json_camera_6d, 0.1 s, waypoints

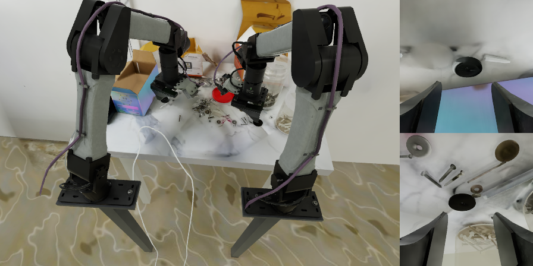R 204 -70 745, 3 62 78, 40 -73 56, 54. L -134 -154 803, -3 62 79, -50 67 -54, 58. Camera 571, 2 -62 -78
{"right": {"position": [0.204, -0.070, 0.745], "rotation": [-0.916, -0.294, 0.272, 0.399, -0.727, 0.558], "gripper": 0.054}, "left": {"position": [-0.134, -0.154, 0.803], "rotation": [0.866, 0.408, -0.289, -0.499, 0.674, -0.545], "gripper": 0.058}}

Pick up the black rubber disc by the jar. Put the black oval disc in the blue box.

{"right": {"position": [0.206, -0.063, 0.740], "rotation": [-0.915, -0.282, 0.287, 0.401, -0.710, 0.579], "gripper": 0.053}, "left": {"position": [-0.135, -0.147, 0.803], "rotation": [0.857, 0.416, -0.305, -0.515, 0.652, -0.556], "gripper": 0.058}}
